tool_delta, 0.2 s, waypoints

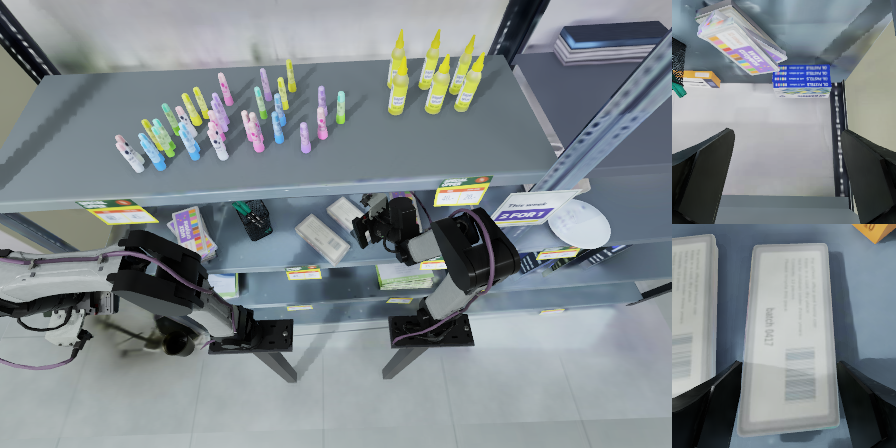R 75 842 512, -61 45 65, 74 2 67, 77. L -508 653 287, -2 89 46, -100 0 -5, 87. Camera 880, 0 85 52, 100 1 0

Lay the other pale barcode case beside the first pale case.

R524494510505508496486 L500500500
